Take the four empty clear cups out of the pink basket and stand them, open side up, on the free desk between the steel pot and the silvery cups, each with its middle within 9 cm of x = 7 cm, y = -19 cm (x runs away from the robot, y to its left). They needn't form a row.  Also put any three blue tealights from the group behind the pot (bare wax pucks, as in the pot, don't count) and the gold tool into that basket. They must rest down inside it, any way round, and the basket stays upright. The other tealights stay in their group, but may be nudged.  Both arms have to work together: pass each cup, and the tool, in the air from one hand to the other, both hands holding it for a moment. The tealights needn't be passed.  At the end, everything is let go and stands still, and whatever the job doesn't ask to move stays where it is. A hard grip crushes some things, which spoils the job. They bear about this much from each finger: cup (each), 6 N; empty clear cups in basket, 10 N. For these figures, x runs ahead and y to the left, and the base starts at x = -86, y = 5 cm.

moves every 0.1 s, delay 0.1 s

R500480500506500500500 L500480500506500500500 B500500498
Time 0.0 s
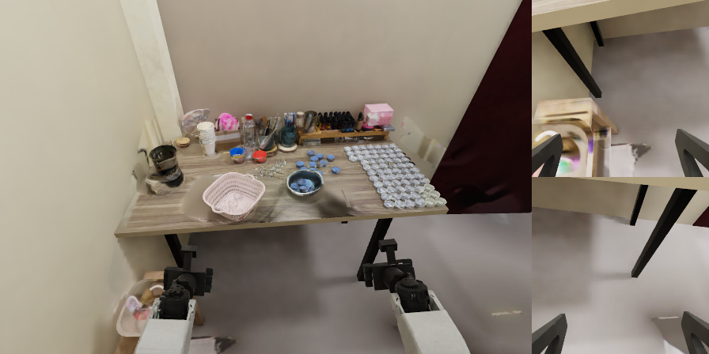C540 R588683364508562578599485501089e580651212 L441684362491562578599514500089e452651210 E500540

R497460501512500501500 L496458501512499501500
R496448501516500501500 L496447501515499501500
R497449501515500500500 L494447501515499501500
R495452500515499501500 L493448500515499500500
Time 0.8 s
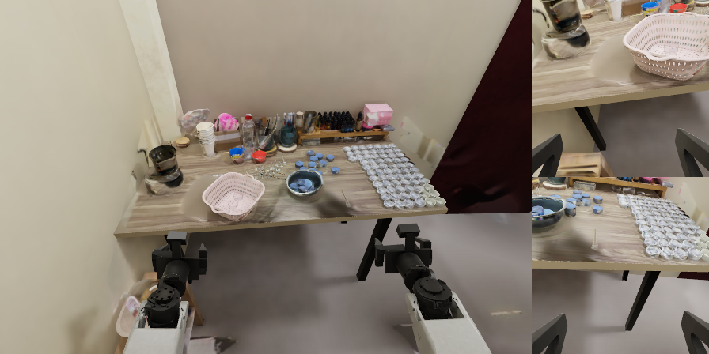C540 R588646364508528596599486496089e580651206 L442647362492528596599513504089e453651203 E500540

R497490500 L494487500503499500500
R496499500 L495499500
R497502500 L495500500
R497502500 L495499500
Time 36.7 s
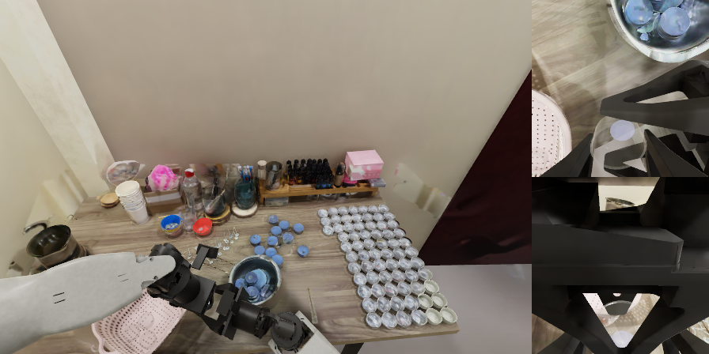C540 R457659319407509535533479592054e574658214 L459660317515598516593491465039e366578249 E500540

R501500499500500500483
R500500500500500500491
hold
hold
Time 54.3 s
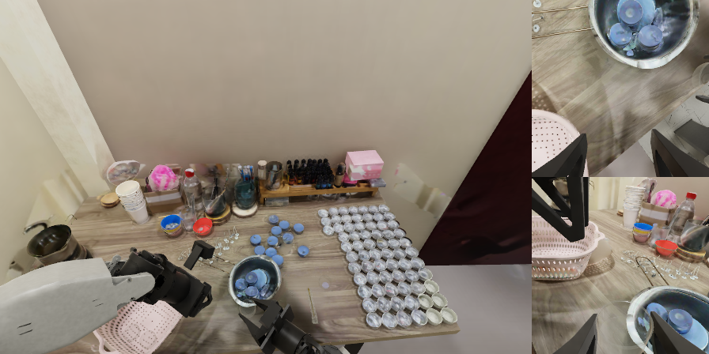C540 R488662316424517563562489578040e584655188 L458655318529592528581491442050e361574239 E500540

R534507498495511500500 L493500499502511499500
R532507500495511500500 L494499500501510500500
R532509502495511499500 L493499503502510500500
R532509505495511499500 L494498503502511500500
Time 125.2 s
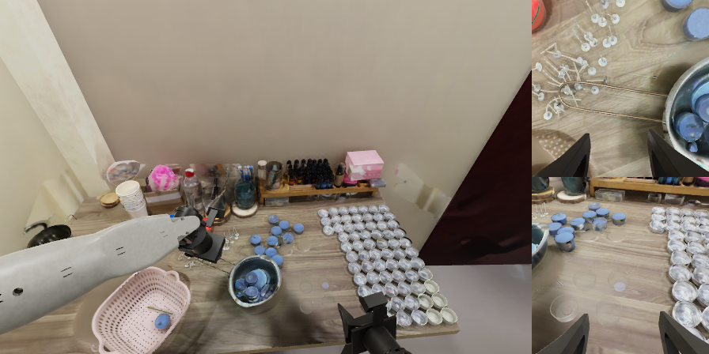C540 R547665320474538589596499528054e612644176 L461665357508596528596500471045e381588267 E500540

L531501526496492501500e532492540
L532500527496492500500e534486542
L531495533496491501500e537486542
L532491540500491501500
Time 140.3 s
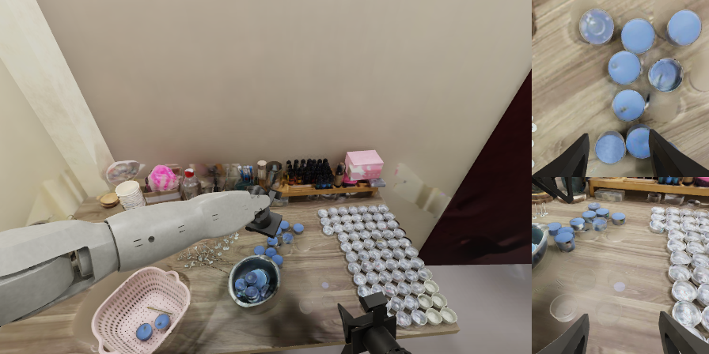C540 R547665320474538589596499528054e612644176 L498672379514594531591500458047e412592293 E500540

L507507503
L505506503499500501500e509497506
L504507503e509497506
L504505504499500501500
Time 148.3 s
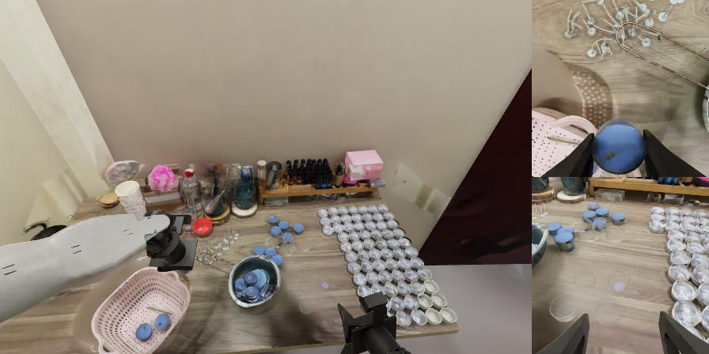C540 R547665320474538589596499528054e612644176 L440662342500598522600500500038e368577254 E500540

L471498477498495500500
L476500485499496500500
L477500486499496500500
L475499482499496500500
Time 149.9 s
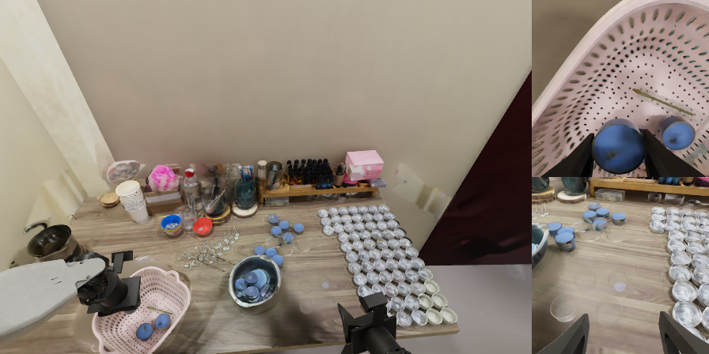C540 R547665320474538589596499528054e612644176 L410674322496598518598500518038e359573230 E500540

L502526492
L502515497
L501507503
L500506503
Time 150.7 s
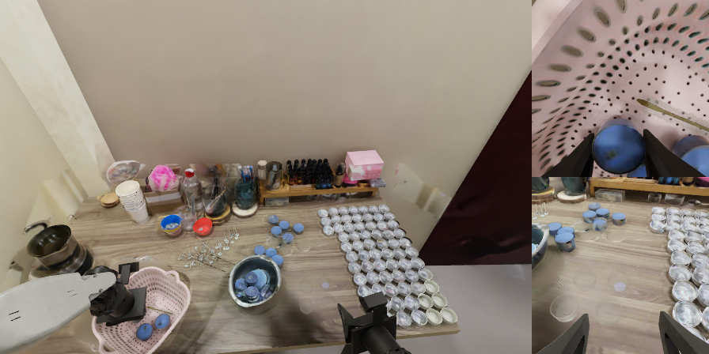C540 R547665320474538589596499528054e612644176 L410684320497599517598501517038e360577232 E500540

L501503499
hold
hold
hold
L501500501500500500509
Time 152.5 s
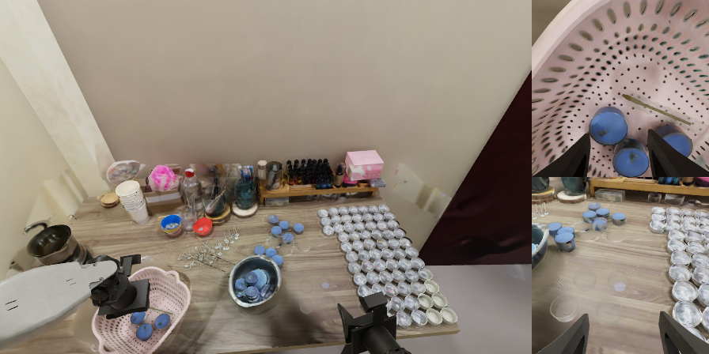C540 R547665320475538589596499528054e612644176 L414674322496598519598500518045e359574231 E500540

L517452479514501502500
L513454479514500503500
L507471488509499502500
L501488495503500501500
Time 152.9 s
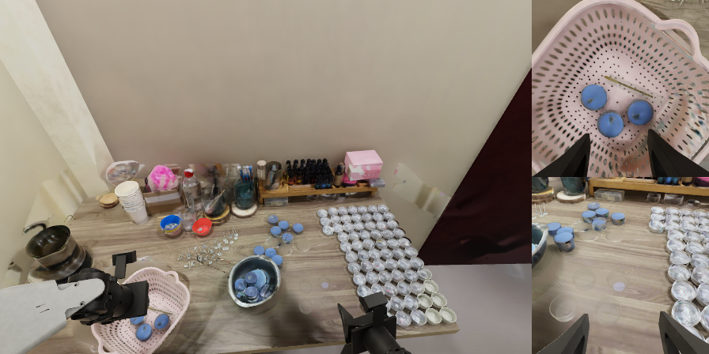C540 R547665320474538589596499528054e612644176 L421658315494593536598500518045e357568222 E500540

L497499501
L499499501
hold
hold
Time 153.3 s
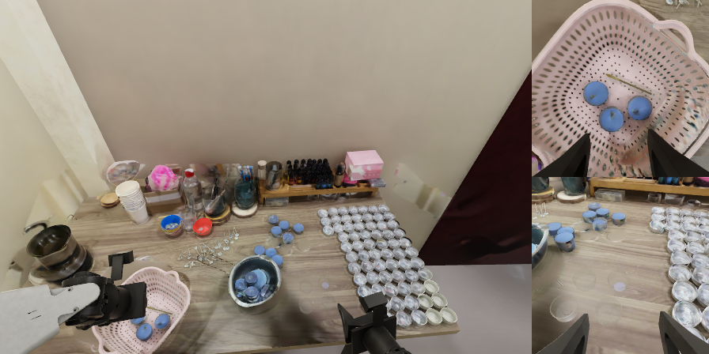C540 R547665320474538589596499528054e612644176 L420658315494593536598500518045e356567221 E500540

hold
hold
hold
hold
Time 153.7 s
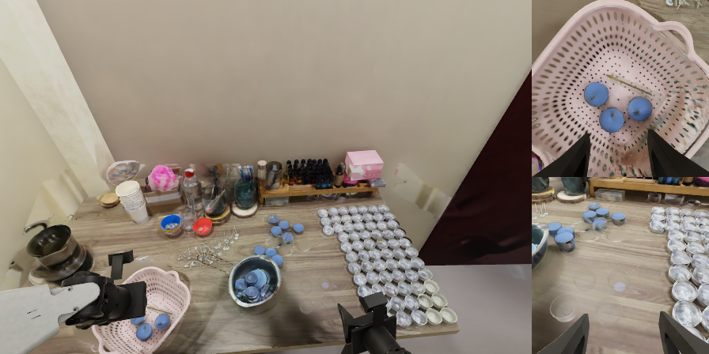C540 R547665320474538589596499528054e612644176 L420657315493593536598500518045e356567221 E500540

hold
hold
hold
hold
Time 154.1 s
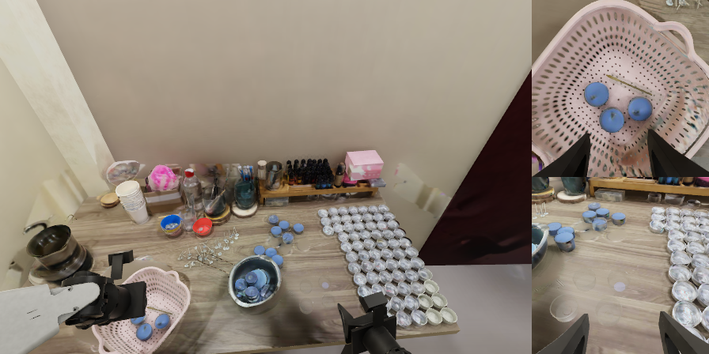C540 R547665320474538589596499528054e612644176 L420657315493593536598500518045e356567221 E500540

hold
hold
hold
hold
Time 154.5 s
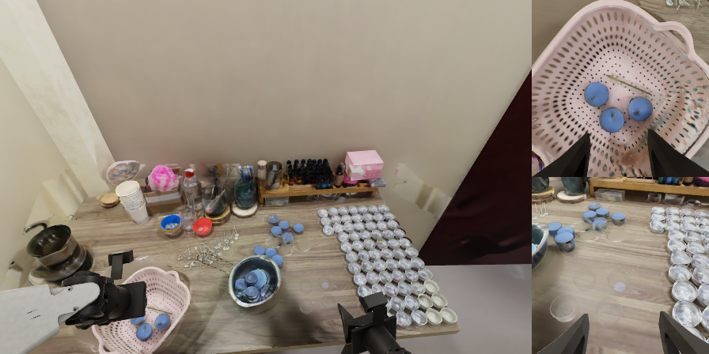C540 R547665320474538589596499528054e612644176 L420657315493593536598500518045e356567221 E500540

done
